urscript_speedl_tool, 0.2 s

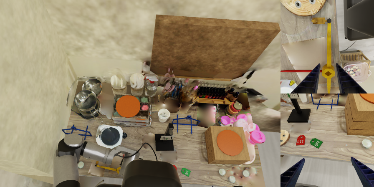R 358 1193 85, -6 60 80, 100 1 7, 103. L -30 1246 176, 2 100 0, -19 1 -98, 37. Camera 1301, 2 88 48, 100 -2 0

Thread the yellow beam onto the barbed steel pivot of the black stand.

speedl(in_tool([0.000, 0.000, 0.000, 0.00, 0.00, 0.00]), a=5) # right
rq_move(0) # right
speedl(in_tool([-0.022, 0.007, 0.003, -0.01, -0.03, 0.01]), a=5) # left
rq_move(169) # left
